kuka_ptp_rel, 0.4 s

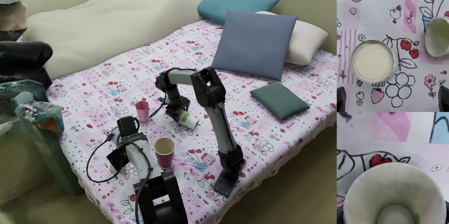R joints -21 125 97 -73 12 -12, 333 -393 20, -25 -12 -96, -12 -98 16, 72. L joints -36 101 79 -37 -9 -22, 373 -13 112, 50 -17 -85, -23 -97 6, 91. Camera -64 360 901, 37 -60 -71, -85 -53 0

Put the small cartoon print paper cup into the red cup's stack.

R: GRIP(70.3)
L: PTP_REL {A1 0.48, A2 -0.29, A3 -1.44, A4 -0.23, A5 -0.47, A6 0.05}
L: GRIP(91.3)
